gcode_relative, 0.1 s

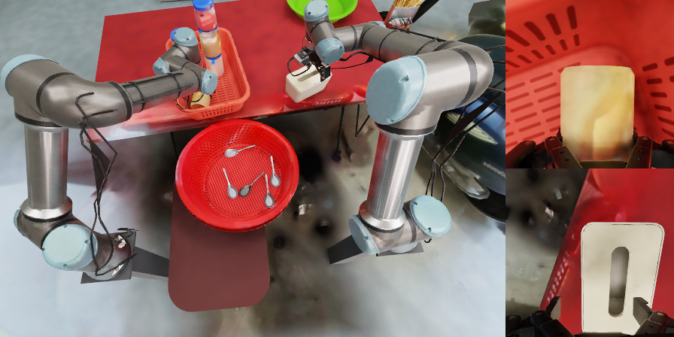R 656 -324 124, 12 -23 -97, 89 45 0, 88. L 663 175 29, 3 0 -100, 16 99 0, 71. Camera -154 3 928, 44 -2 -90, -8 -100 -1

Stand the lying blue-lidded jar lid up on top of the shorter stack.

T2 G91 G1 X0.0 Y0.0 Z0.0 A0.0 B0.0 C0.0 S30.6
